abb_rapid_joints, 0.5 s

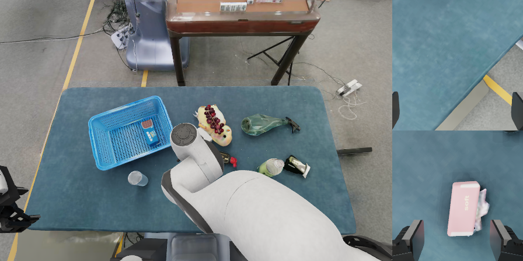R joints 18 15 13 -134 -7 148 36, 435 25 85, 0 -1 -100, -69 -73 1, 51. L joints 24 -40 15 -152 11 112 35, 253 471 309, 0 0 -100, -75 -66 0, 85. Camera 271 -22 872, 36 4 -93, 3 -100 -3
T_ROB_R: MoveAbsJ [18.5,15.3,13.1,-134.0,-7.2,148.1,36.1], vmax, fine, tool0;
T_ROB_R: g_MoveTo 51.3;
T_ROB_L: MoveAbsJ [24.5,-40.5,14.8,-152.4,10.5,112.4,35.4], vmax, fine, tool0;
T_ROB_L: g_MoveTo 84.9;

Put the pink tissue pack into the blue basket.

T_ROB_R: MoveAbsJ [19.3,17.1,11.6,-135.8,-7.7,152.2,40.8], vmax, fine, tool0;
